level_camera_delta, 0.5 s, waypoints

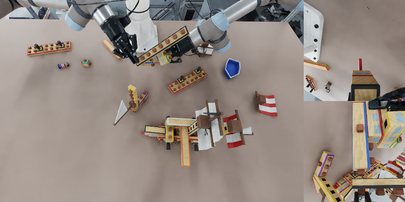R -51 473 413, 59 60 -55, 73 -68 5, 13. L 83 575 520, -73 68 -5, 42 39 -82, 32. Camera 704, 4 91 42, 100 -5 0

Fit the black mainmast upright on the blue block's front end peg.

R504505503500500500487 L500500500500500500468
